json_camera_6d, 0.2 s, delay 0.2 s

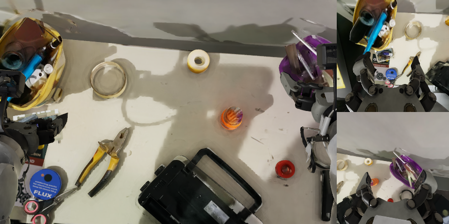R 264 -73 744, -7 -68 73, 100 -8 2, 121. L -248 7 787, 6 -40 91, 100 5 -4, 100. Camera 925, 0 -20 -98
{"right": {"position": [0.264, -0.073, 0.744], "rotation": [-0.041, -0.726, -0.687, 0.997, -0.078, 0.022], "gripper": 0.121}, "left": {"position": [-0.248, 0.007, 0.787], "rotation": [0.032, -0.914, -0.404, 0.998, 0.051, -0.038], "gripper": 0.100}}

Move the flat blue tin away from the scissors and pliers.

{"right": {"position": [0.264, -0.073, 0.744], "rotation": [-0.041, -0.726, -0.687, 0.997, -0.078, 0.022], "gripper": 0.121}, "left": {"position": [-0.252, 0.052, 0.812], "rotation": [-0.007, -0.961, -0.276, 1.000, 0.001, -0.030], "gripper": 0.092}}
